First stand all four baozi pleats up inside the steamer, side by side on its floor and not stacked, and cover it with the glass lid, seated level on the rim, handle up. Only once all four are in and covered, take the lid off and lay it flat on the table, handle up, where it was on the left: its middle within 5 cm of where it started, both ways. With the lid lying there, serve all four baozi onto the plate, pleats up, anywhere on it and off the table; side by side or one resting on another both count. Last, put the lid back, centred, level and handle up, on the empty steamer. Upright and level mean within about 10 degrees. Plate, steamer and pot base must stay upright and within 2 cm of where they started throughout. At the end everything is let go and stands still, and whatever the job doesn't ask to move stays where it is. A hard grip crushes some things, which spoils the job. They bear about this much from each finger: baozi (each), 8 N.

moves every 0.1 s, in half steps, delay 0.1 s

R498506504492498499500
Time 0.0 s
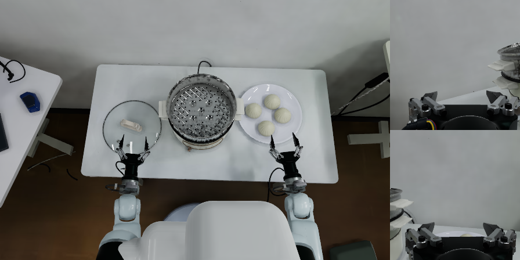C571 R588789342491507599600498509090e592760182 L434789342502507600596526496090e442765178

R499512508482498495500
R498510514475496493500
R495512518470494492500
R495510521467492491500
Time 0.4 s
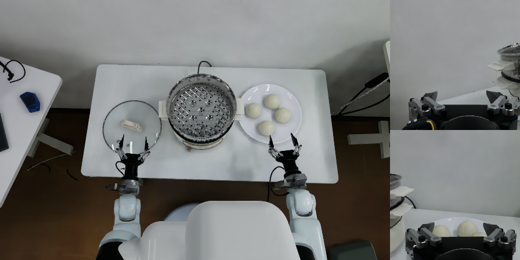C571 R588795343490527596599497511090e597759185 L434789342502507600596526496090e442765178

R496508522469492490500
R497504524470492489500
R494508523470492492500
R494506526470492492500
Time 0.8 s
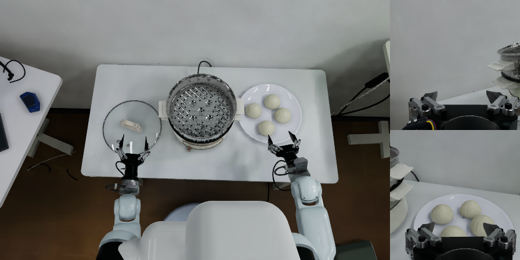C571 R587800346488552585598496517090e607757195 L434789342502507600596526496090e442765178

R494508526469494490500e571480587
R495508528469494490500e643404617
R498512526468490489500
R514518520463488482500
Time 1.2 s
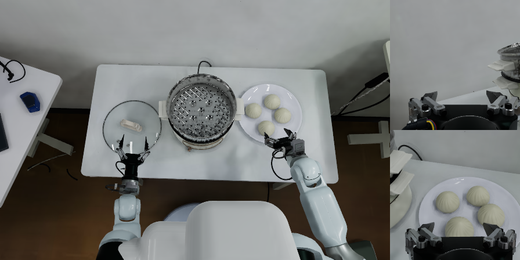C571 R583804350486571568598499521090e624746215 L434789342502507600596526496090e442765178

R519512523466490483500e594340661
R524508527469490483500
R525504532470494485500e525368644
R522496528479496488500e511396610
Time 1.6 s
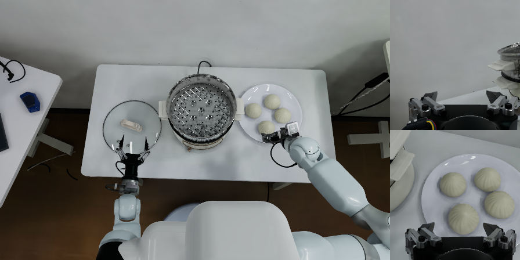C571 R581810352487586549596499528090e639722241 L434789342502507600596526496090e442765178

R524496527479498488500e500396605
R525494529480498489500e491402599
R517494532483498490500e480408597
R510490532487496492500
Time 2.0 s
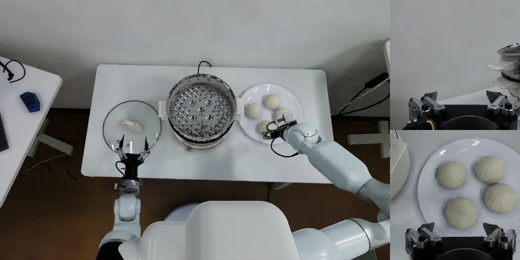C571 R584813353490593534595499530090e638706259 L434789342502507600596526496090e442765178

R503492529488494494500
R499502520484496494500
R499500516491496494500
R500490517
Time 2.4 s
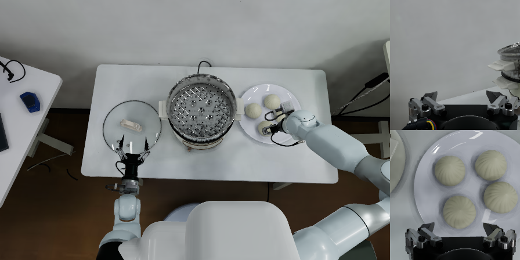C571 R584813356493596526595498533090e634695272 L434789342502507600596526496090e442765178

R499496506e492486510
Re494488509
hold
hold
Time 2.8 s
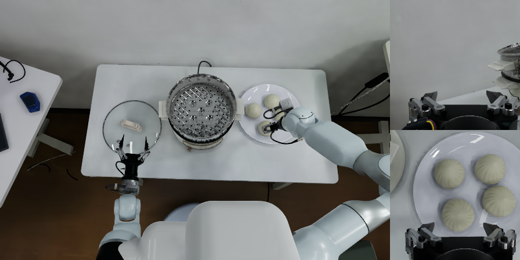C571 R584812357493596526594498533090e632693274 L434789342502507600596526496090e442765178

hold
hold
hold
hold
hold
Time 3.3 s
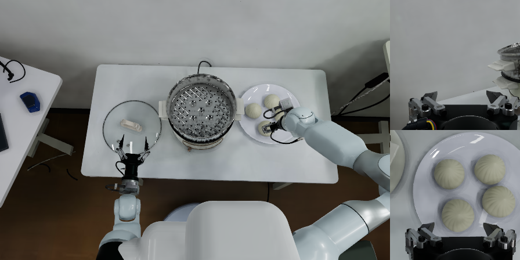C571 R584813357493596526594498533090e632693275 L434789342502507600596526496090e442765178

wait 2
R500522503
R497542507
R500560503
R498564504e468506545
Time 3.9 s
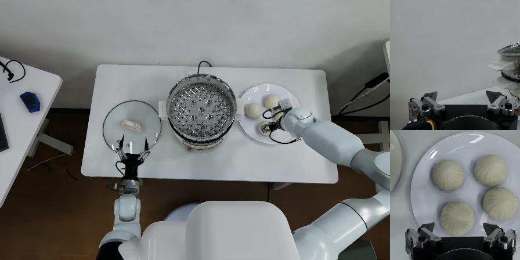C571 R583819359493596527594498533090e630694278 L434789342502507600596526496090e442765178

R496566505e463504548
R497562510
R494546509
R496536501
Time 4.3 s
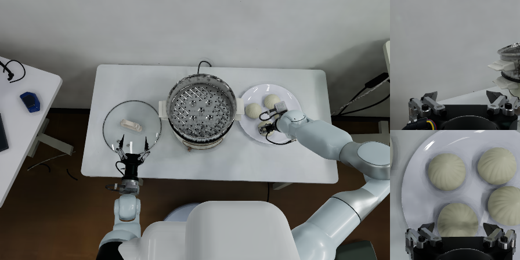C571 R583830361493596526594498533090e624696285 L434789342502507600596526496090e442765178

R497520500497500500479e484500516
R499510498498500501479e489494512
R501500502500500500484
R503500500500500500495
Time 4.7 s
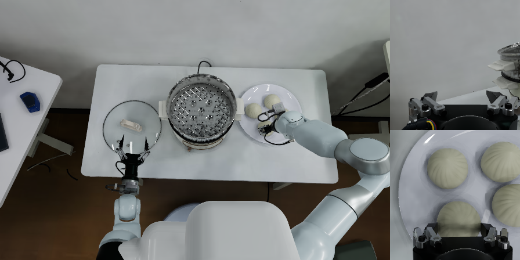C571 R582832361493596525595499533071e622697287 L434789342502507600596526496090e442765178

hold
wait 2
R499476498
R499452498
R492420503
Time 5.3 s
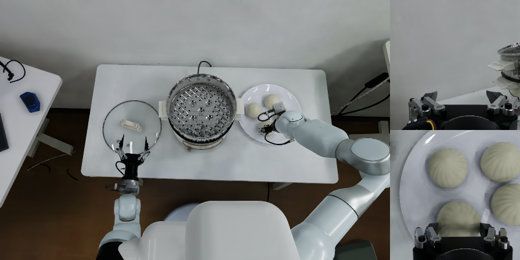C571 R582829361493597525594498533070e623694286 L434789342502507600596526496090e442765178

R486402505
R479412508e505440489
R479432508e494442499
R490464502
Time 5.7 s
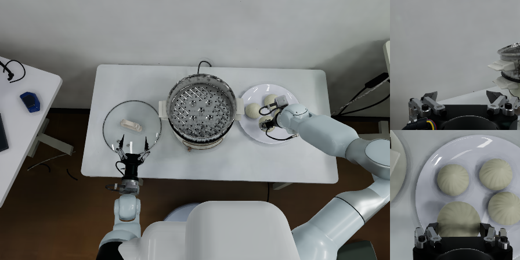C571 R579813361493597525595499532070e625686283 L434789342502507600596526496090e442765178

R493484505
hold
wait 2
R486474498
R474446498500498500500
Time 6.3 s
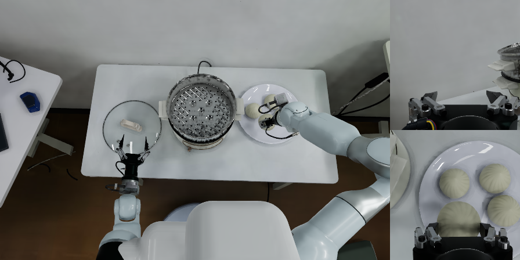C571 R578810360493597525595498533070e624681283 L434789342502507600596526496090e442765178

R458412503503494500500e491442494
R450394506503494500500e488428494
R449384507502492499500
R447384508503492500500
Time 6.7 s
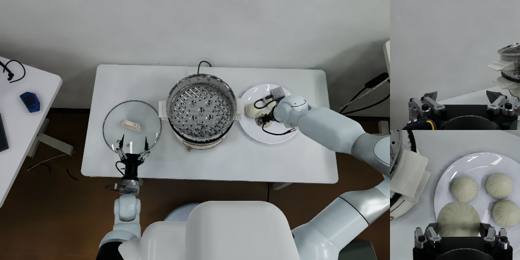C571 R570792359493597524593498536070e622669282 L434789342502507600596526496090e442765178

R440388508503494500500
R436392503503492498500e433384503
R432410504503490498500
R435428504503492498500
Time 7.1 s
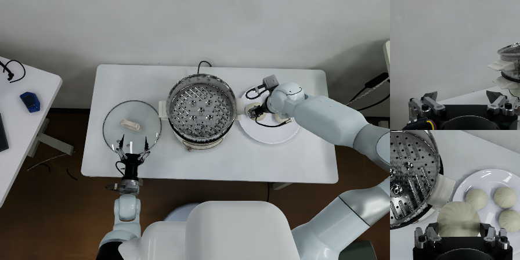C571 R557771360490597524592499540070e613654282 L434789342502507600596526496090e442765178

R432464501502494499500e437448518
R427488500502494499500e428456526
R429510496500494497500
R431520495500494497500
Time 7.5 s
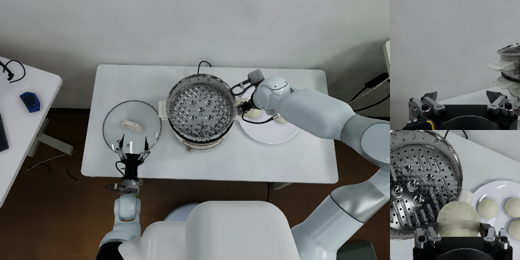C571 R543767360490596525591499542070e601645286 L434789342502507600596526496090e442765178

R431528495e430492537
R431532495499494498500e428492536
R436534496500494497500
R433536495499494498500
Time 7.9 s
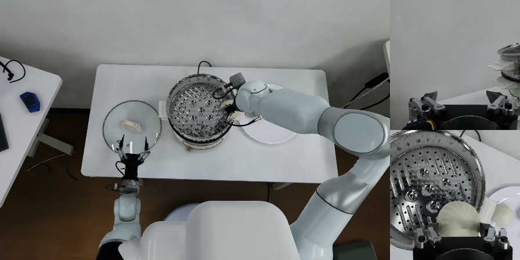C571 R530773360490596525589498545070e589644293 L434789342502507600596526496090e442765178

R433538495
R433540498500496500500
R439548494
R447552494498496501500e484554536
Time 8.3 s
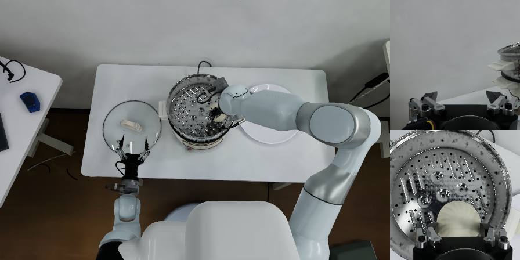C571 R517780359490596525588498547070e581649299 L434789342502507600596526496090e442765178

R467534494e506548525
R478534496
R484536501
R484540499
